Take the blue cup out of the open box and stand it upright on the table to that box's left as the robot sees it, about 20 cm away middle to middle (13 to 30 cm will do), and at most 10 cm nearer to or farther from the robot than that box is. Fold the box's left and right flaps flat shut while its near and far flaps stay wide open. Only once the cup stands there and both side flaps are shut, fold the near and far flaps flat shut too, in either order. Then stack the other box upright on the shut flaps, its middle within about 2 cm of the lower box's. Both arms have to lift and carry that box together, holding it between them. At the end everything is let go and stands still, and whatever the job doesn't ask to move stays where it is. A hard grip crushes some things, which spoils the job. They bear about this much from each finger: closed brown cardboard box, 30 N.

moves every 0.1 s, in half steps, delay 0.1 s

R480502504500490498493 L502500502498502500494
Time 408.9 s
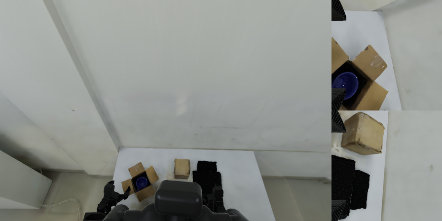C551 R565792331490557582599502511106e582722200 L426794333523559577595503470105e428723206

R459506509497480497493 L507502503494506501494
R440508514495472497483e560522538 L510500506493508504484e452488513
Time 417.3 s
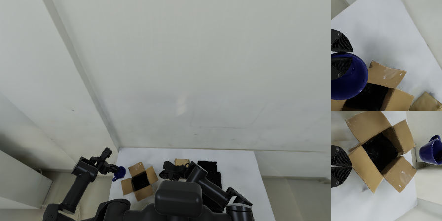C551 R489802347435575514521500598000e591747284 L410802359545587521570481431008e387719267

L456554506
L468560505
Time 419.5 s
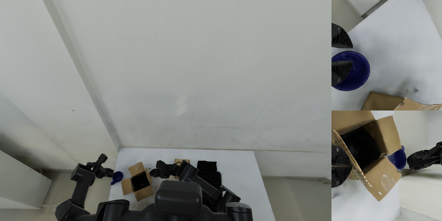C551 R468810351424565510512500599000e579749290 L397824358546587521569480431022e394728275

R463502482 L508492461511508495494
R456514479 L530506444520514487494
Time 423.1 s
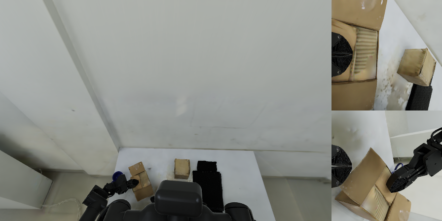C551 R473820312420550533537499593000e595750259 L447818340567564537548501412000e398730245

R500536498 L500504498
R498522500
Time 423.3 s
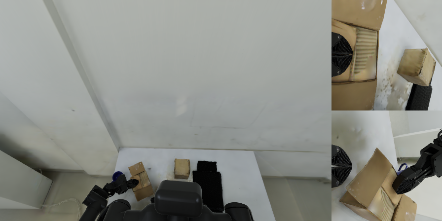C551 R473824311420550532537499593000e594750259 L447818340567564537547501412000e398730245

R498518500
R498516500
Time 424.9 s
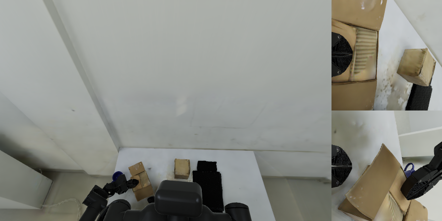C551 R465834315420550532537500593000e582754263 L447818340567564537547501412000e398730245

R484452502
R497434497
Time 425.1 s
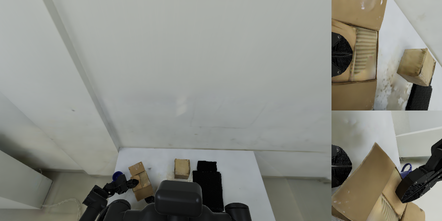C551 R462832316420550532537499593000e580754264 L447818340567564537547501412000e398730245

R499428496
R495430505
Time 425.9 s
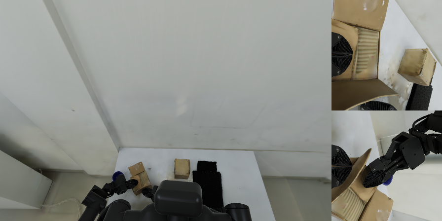C551 R458809324420550532537500593000e584753268 L445817340567564536548500412000e397729245

R484500549 L448482541
R487508542 L444488552
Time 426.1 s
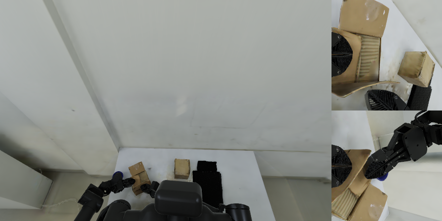C551 R455809329420550532537499593000e581754271 L440814342567565536547500412000e395727246

R491502531 L462490539
R492510526 L464490539
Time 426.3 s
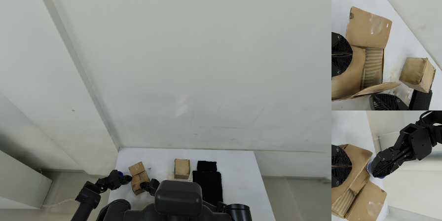C551 R454809333420550532537499593000e579754273 L435814346567565536548500412000e395728250

R490520527 L457492545
R491524531 L445490555
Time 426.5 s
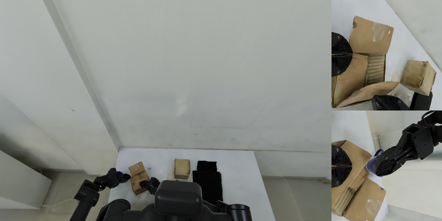C551 R453811335420550532537500593000e577754275 L431814349567565536547500412000e395729253

R495516524 L464490541
R496516517 L467496542
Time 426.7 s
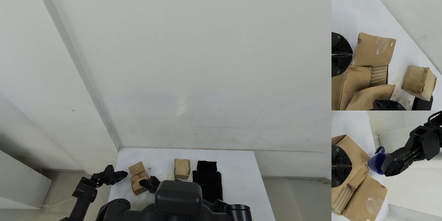C551 R452813338420550532537500593000e575754276 L426813354567565536547500412000e395730257

R495520513 L460502550
R497522513e493496524 L454504560
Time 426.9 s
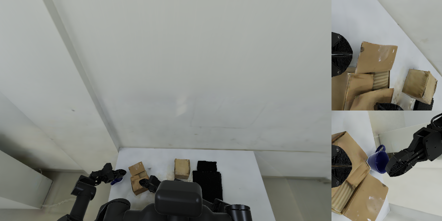C551 R452815339420550532537500593000e573754277 L422814357567565536547500412000e396731262

R498512509e499494523 L491522551
R501506504 L524542542
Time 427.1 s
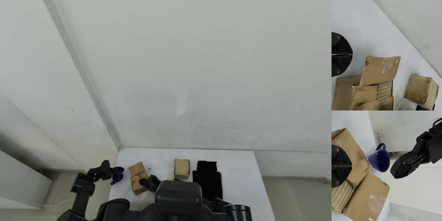C551 R451816340419550532537500593000e573753279 L418816362567565536547500412000e398734268

R502504500 L533538527
R502504500 L537528529
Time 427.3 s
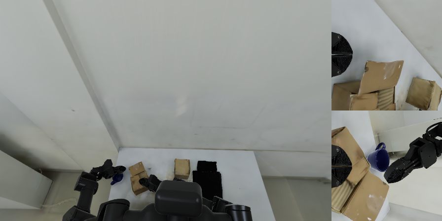C551 R451816341419549532537499593000e573753280 L421821365567565536547500412000e401736273

R502504500 L546526533
R502504500 L561524533
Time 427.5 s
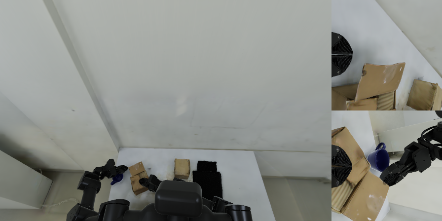C551 R451816341419549532537499593000e573753280 L424824368567565536548500412000e404738276

R502504500e507494515 L561520533
R504504499e508494517 L540478515
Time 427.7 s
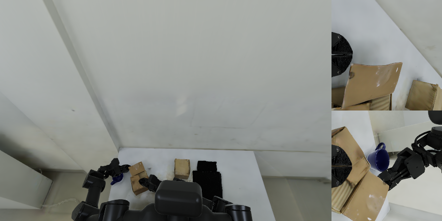C551 R451816341419549532537500593000e573753281 L431827371567565536547500412000e407740278

R504504499 L523440495
L512426481
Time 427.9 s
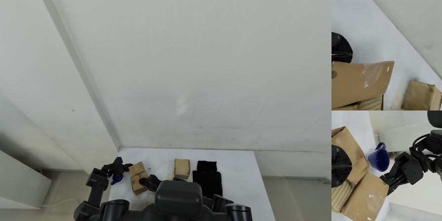C551 R451816341419550532537499593000e573752282 L435825372567565536548500412000e407740276

L517430474
L512458481
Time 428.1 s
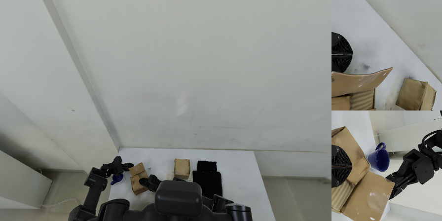C551 R451816341419549532537499593000e573752282 L436818370567565537548500412000e403738270

L515462474
L522454460
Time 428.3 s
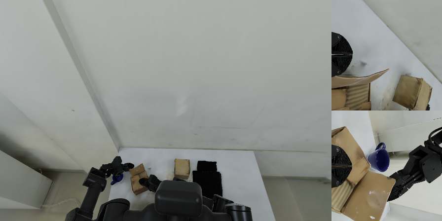C551 R451816341419549532537500593000e573752282 L437814368567565537548500412000e401736266

Re505494515 L516466472
R516484509e524490517 L520478463
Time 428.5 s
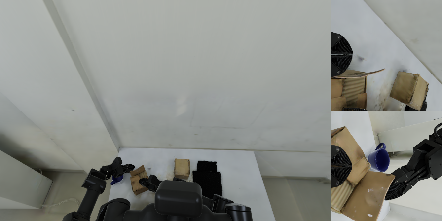C551 R451816340419549532537500593000e574752283 L439810364567565537548501412000e399734261

R532468513 L527478449
R546462522 L530488444
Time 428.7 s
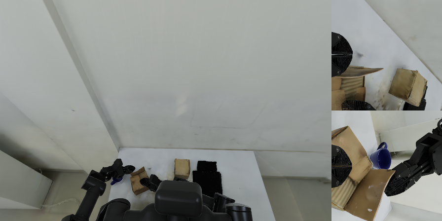C551 R454816341420551532537500593000e577751284 L441808360567565537548501412000e397733257

R550460532 L526500451
R557466534 L523506456
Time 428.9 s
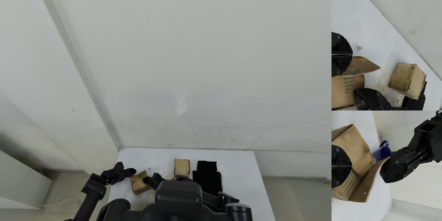C551 R459813343420551532537500593000e582750284 L443807355567565537548501412000e397731253

R532474524 L515502474
R535480517502498500514 L514508478
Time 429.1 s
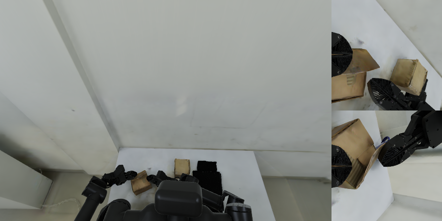C551 R466812346421552532537499593000e586749285 L445809351567565536548500412000e397731250

R548482514503496497509 L516514478
R566484522505496495507 L520522471
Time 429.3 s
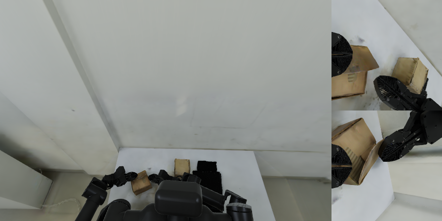C551 R470811346421552531536499593005e590747285 L446810349567565537548501412000e397731248

R534484515 L512512481
R525484513504498499500 L509518486
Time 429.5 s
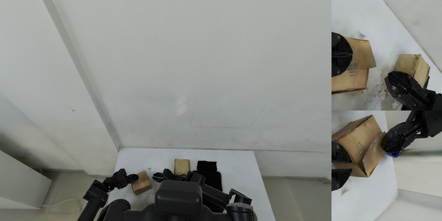C551 R477811348422554531534497594008e595745285 L448812346567565537548501412000e398731247

R528484508503496497500 L509528486
R550488513505496495509 L508518490
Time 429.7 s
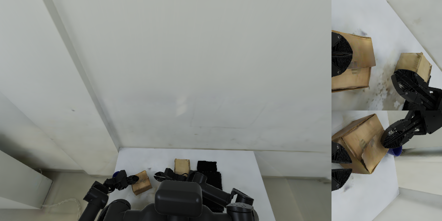C551 R480811349422555530533495594008e597744285 L448815345567565537548501412000e399732246

R559486515505494495509 L504502499
R548486514503496497507
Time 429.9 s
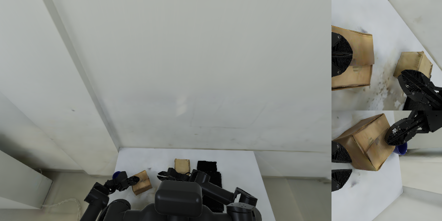C551 R486812349424558529531494595012e601742286 L449816344567564537548501412000e400732246

R547484516505496497510e529484493 L495484495
R553484515505494497508 L488468490
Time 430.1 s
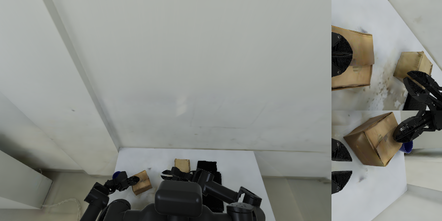C551 R493812351425559529530492595017e605740285 L449815344567564537548501412000e399732246

R551486515505496497506 L486464493
R550486513505496497508 L514474509502508502514
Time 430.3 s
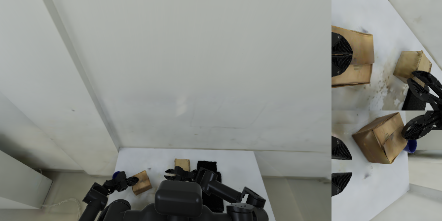C551 R499812352426561528527490596022e608738284 L447813343567565537548500412000e398730245

R553484515505494495507 L542484521505516505509
R549486518505496495505 L546482524507516505507
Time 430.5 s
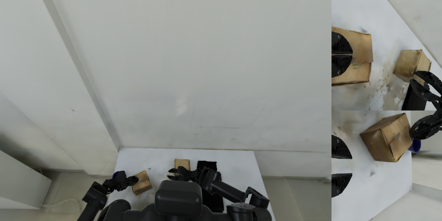C551 R505812352427563527525488596026e611735284 L449811343567565535545501411004e397730245

R545484517505496497509 L551490527507514505511
R548486514505496497508 L561498533507516505510
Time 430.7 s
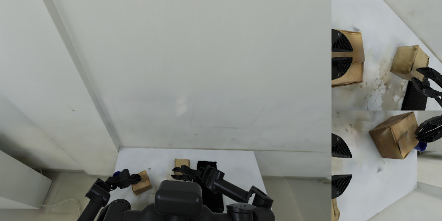C551 R511812354428564527523486596030e614733284 L453811346568566532540504408009e398731249

R551488517505496497506 L568496536509516504507
R551488517505494497509 L568498536509516504512
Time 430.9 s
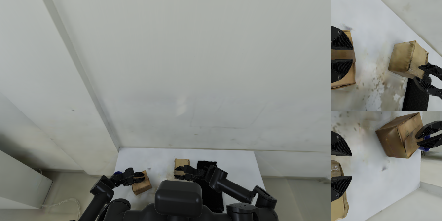C551 R517812355429566527521484596035e617730283 L459811349568567530534507406016e399734253

R553488517505496495507 L568500536507516505511
R553488517505496495505e518484490 L565500535507514505508
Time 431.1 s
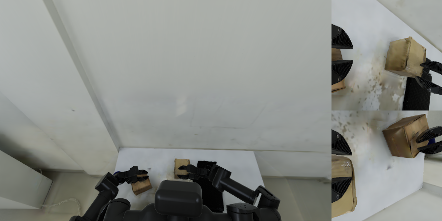C551 R524812356431567526519483597039e619728283 L466812352568568528528510405021e401736257

R551488515505494497509e516486490 L566498536507516505513
R553492517503496497508 L567500534507516505510
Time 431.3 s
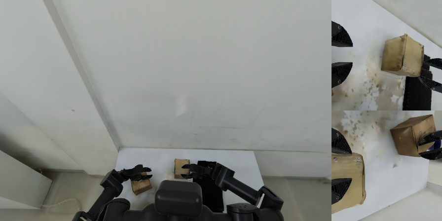C551 R530811357432569525516480597042e621726282 L472813355568569526523513404027e404739262

R555492516503496495505 L566498536509514504507
R551490519505496495509 L565500535507516505512
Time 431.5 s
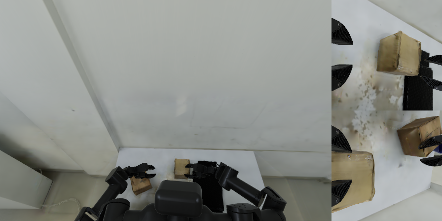C551 R536812358433570524514480597047e623724281 L479813358568570524517516403034e407742267

R553490519507496494508 L565500535508516506511
R551490517505496495506 L564498537507516505508
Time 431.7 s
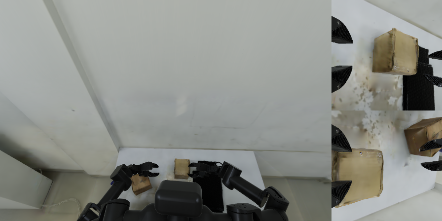C551 R543812359435572524512478597051e625722281 L485814361567571521511519402040e411744272

R544494521503496497507 L560498531505514505512
R532496526506496499506 L552498531507512505510
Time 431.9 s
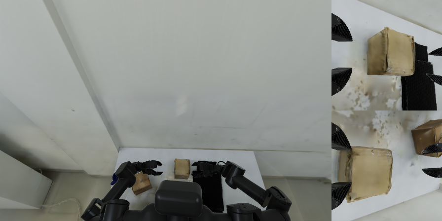C551 R549812360437574524510477597055e626720281 L491815364567572519506521402046e414745277

R526498523 L546496524507512503507
R517496519502498500500 L535498519504510501500
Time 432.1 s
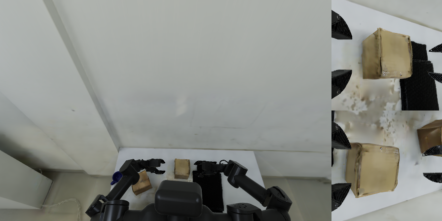C551 R553813362438574524508476597059e626720281 L496815367566573518501523403053e418746281

R510496516 L528496516502506502500
R496496517 L522496514502504502505
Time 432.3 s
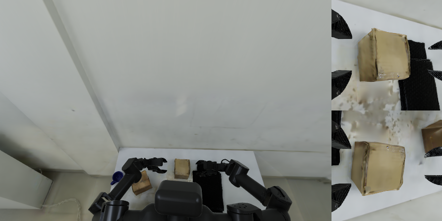C551 R556814363439575524507476597060e626720282 L500815369566573517498524403054e420747284

R489498517 L519496510502504500505
R485496516 L516498509502504500500
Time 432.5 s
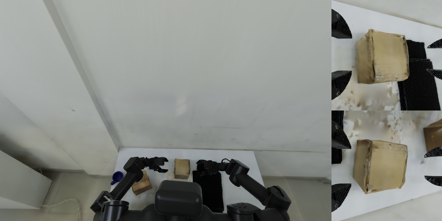C551 R557815364439575524507476597060e625720282 L502816370566574516497524403056e421747285

R487496513 L514496509502504502500
R487498513 L514494507
